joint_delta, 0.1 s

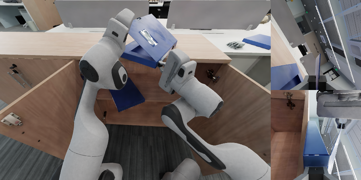R joints 47 -42 -13 -120 -9 176 -45, 374 -59 906, 81 58 11, -8 -7 99, 0. L joints 6 -23 -17 -87 -23 162 -3, 447 104 1027, 94 -30 13, -25 -40 88, 3. Camera -59 38 1168, 70 4 -71, 5 -100 0

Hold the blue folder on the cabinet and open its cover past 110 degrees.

R504490497495495491497500 L495460520417449509449497
